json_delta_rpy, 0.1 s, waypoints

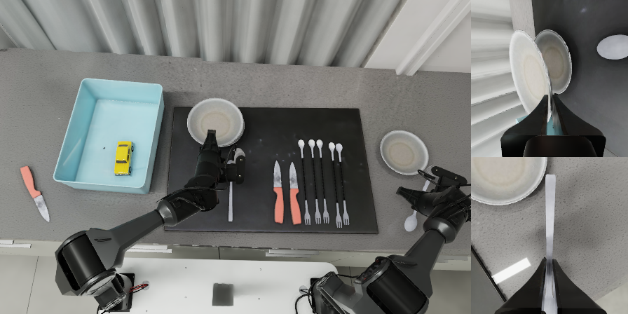R 231 -526 64, 24 -21 -95, -48 -87 7, 6. L 356 45 108, 79 0 -62, -62 5 -79, 4. Camera 0 -1 921, 38 -2 -93, 3 -100 3

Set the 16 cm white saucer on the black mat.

{"right": {"position": {"x": -3.3, "y": -5.9, "z": -10.6}, "rotation": {"roll": -0.8, "pitch": 7.6, "yaw": 29.6}, "grip": 0.00}, "left": {"position": {"x": -65.0, "y": 32.8, "z": -14.2}, "rotation": {"roll": 2.2, "pitch": 3.4, "yaw": -10.3}, "grip": 0.00}}
